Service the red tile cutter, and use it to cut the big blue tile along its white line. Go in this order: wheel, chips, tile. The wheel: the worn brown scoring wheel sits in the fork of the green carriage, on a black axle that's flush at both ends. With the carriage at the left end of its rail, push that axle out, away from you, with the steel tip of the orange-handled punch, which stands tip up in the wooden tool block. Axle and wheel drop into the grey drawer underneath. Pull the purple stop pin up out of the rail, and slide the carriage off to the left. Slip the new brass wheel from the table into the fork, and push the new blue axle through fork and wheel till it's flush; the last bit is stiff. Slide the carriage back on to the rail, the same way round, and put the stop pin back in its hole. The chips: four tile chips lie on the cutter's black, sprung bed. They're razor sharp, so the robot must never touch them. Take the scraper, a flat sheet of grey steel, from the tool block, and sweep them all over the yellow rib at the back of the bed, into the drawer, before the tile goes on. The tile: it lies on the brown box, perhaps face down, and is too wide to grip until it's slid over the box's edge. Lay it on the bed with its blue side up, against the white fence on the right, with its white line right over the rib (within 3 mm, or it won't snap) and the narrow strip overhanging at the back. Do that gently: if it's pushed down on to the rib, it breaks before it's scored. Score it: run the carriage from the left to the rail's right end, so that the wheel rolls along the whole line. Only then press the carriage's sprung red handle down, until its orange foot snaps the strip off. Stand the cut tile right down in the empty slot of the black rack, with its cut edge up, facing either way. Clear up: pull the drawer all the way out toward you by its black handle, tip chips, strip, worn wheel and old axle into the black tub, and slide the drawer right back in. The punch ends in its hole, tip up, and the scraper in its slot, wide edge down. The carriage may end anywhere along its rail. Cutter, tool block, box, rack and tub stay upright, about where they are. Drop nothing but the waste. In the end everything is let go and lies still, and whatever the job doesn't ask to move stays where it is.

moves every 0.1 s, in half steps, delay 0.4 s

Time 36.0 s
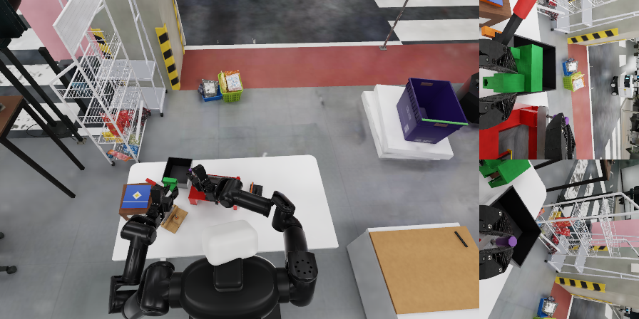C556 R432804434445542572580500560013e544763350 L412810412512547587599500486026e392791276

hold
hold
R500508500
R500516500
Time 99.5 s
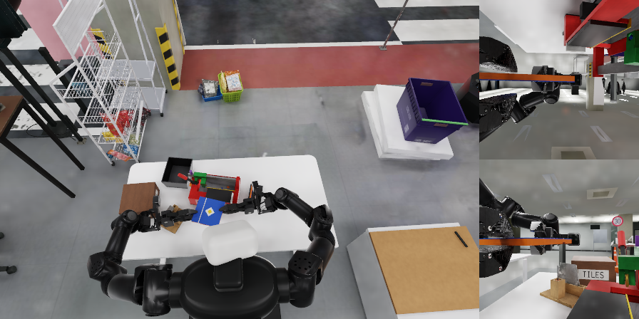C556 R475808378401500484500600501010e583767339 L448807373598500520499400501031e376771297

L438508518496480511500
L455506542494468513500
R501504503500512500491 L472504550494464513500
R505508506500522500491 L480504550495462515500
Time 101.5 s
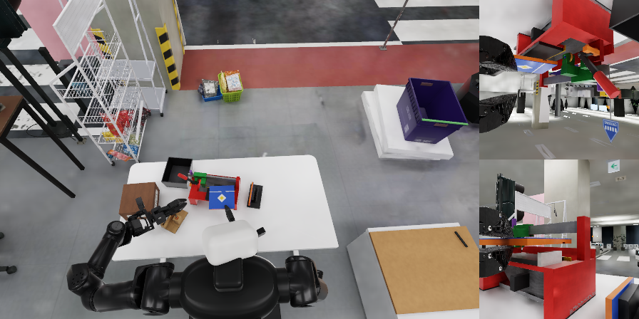C556 R479825393465500593501600500010e569800290 L433806388582514556512401508032e367761283

R499508504
hold
R496496501
R497496501
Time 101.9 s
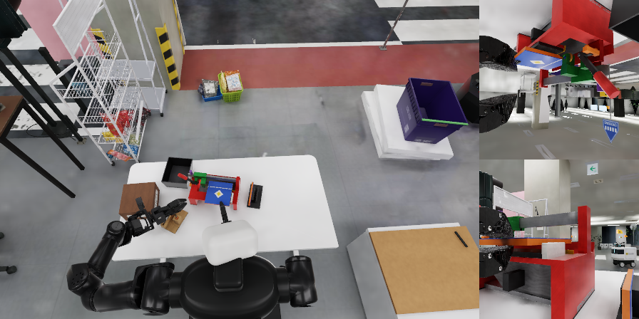C556 R475829398474500596501600500010e554803291 L433806388582514556512401508032e367761283

R497494501
R497494501
hold
hold
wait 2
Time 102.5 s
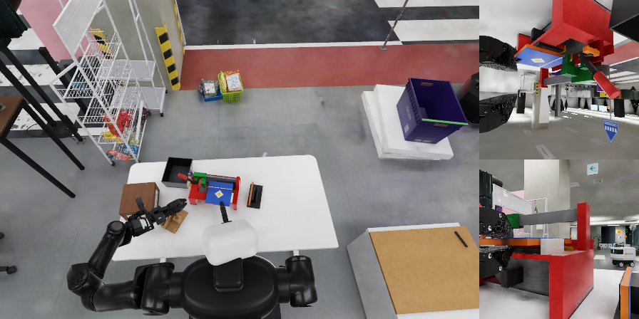C556 R475829398473500596501600501010e553803291 L433806388582514556512401508032e367761283

R500504500497500501491
R500510500
R504508501
R509506499
R507506498
R504504499e504498508
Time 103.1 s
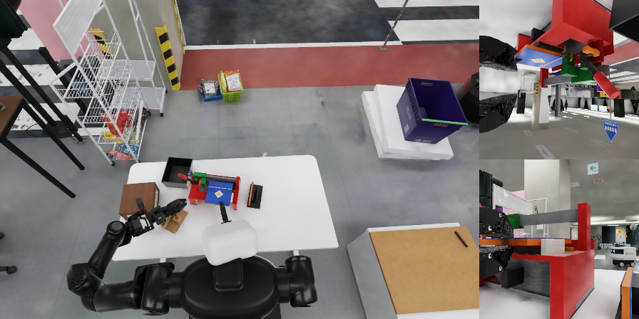C556 R474829398473500596500600500010e553803291 L433806388582514556512401508032e367761283

R503502499e503498509
hold
hold
hold
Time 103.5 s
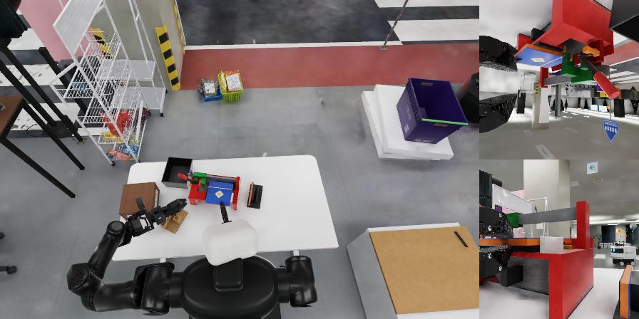C556 R475830398473501596500600499010e554803291 L433806388582514556512401508032e367761283

hold
R502504501500502500521
R502506501500502500521
R502506501498500499517
R500506500498500499507
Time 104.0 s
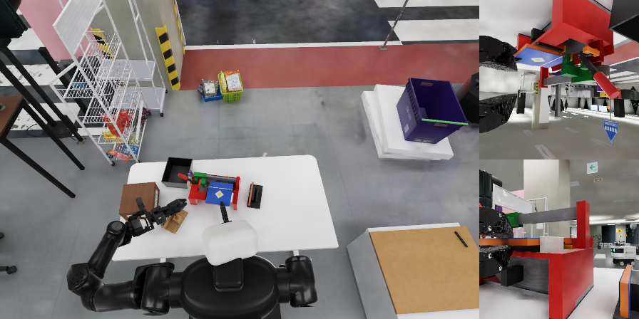C556 R475830398473500596500600500010e554803292 L433806388582514556512401508032e367761283

R505504485
R508504469
R506502441499494489500
R505496424500490481500
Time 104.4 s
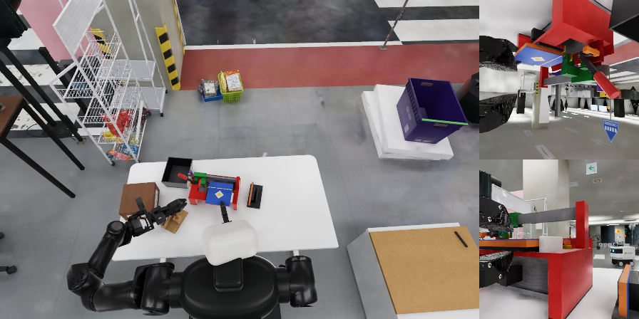C556 R475830398474500597500600500028e555803291 L433806388582514556512401508032e367761283

R480484452501478458511
R456474486500470439511
R453454515506466433508
R450454513506466435500
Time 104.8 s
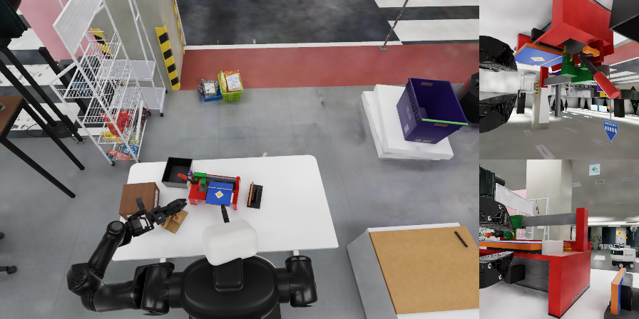C556 R477828389471501596508600501029e560802292 L433806388582514556512401508032e367761283

R455454517506466435500
R453450517508466435500
R457448529510470434500
R456452534509474432500
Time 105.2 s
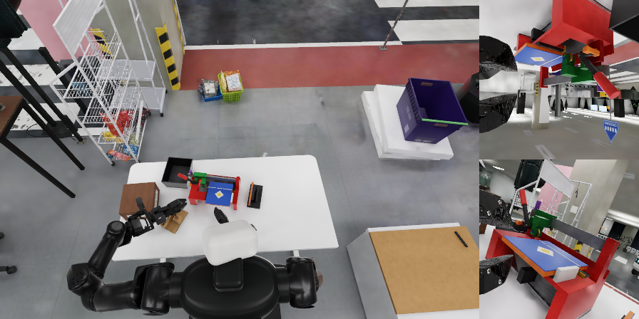C556 R468823388455519587551585508038e571796306 L433806388582514556512401508032e367761283

R457462568515488431500
R455470597522500436500e401454588
R464492606524510445500e387472559
R475502605523518455500
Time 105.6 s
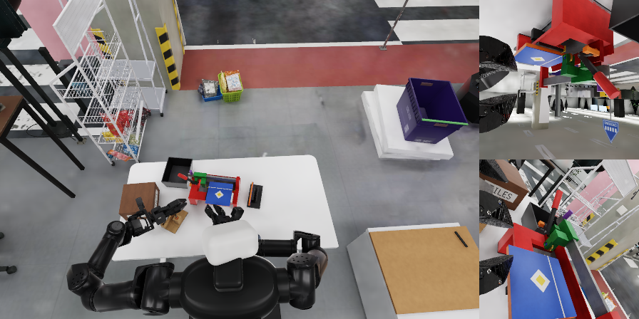C556 R460817392452542577583550525038e572785327 L433806388582514556512401508032e367761283

R485508575516514469500
R489506547510508482500
R500508521503504490500
R500504506
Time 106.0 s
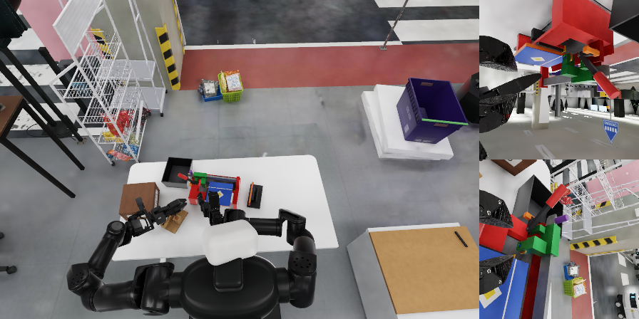C556 R453814411474544586597509525038e557777341 L433806388582514556512401508032e367761283

hold
hold
R500504500
R500504500
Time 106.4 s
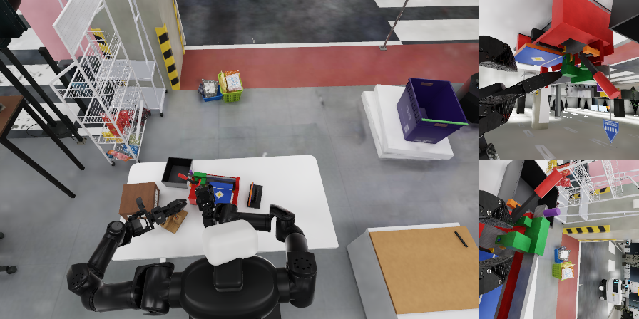C556 R451814417480542589598500522038e548775343 L433806388582514556512401508032e367761283

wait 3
R498504506
R498508514
R495514530
R493520542
R509512530
